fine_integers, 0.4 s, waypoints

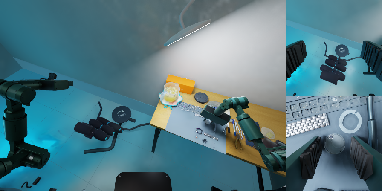R 495 -469 20, 19 -12 -97, -56 -83 -1, 40. L 551 449 340, 74 -2 -67, -3 -100 0, 80. Base. Camera 59 1 830, 64 0 -77, 0 -100 0
49538,-46865,2033,29347,-8974,3381,3976,55137,44855,34024,28657,-403,12705,8000,0,0,0

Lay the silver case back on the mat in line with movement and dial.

49462,-46689,1509,29347,-8974,3381,3868,55148,44843,34023,28647,-403,12710,8000,-2,0,1
